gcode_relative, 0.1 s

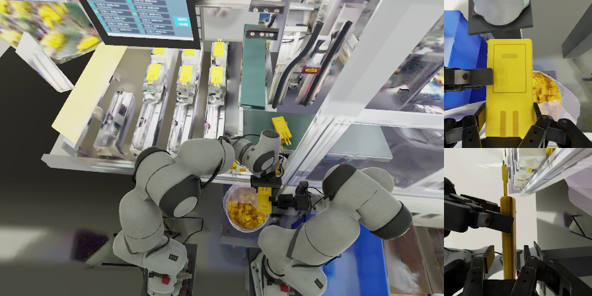R 265 -225 172, 3 100 -7, -6 -7 -100, 48. L 313 -199 166, -32 -8 -94, 7 99 -10, 69. Camera -86 3 1206, 52 2 -85, 6 -100 2

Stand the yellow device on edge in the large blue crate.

T1 G91 G1 X0.5 Y-0.3 Z-0.6 A0.0 B0.0 C0.2 S48.0
T2 G91 G1 X0.0 Y0.0 Z0.0 A0.0 B0.0 C0.0 S28.9
